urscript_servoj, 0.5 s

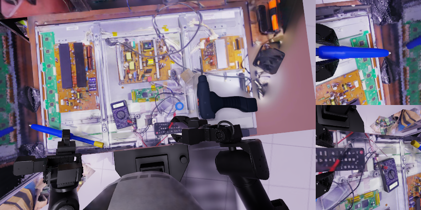R joints 38 -28 1 -143 33 25 80, 183 -129 73, 3 58 -81, 100 -6 0, 50. L joints 51 16 -6 -145 63 -8 74, 203 332 72, 38 44 -81, 91 -33 25, 26. Camera 273 -61 760, 2 -2 -100, -11 -99 2
servoj([0.6626, -0.4877, 0.0228, -2.5022, 0.5767, 0.4318, 1.3908]) # right
rq_move(118) # right
servoj([0.8943, 0.2784, -0.1036, -2.5272, 1.0938, -0.1335, 1.2871]) # left
rq_move(184) # left

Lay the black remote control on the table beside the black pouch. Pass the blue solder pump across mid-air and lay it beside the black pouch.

servoj([0.6657, -0.4885, 0.0131, -2.5188, 0.5794, 0.4405, 1.3992]) # right
rq_move(238) # right
servoj([0.8882, 0.2968, -0.1142, -2.5397, 1.0912, -0.1410, 1.3018]) # left
rq_move(255) # left
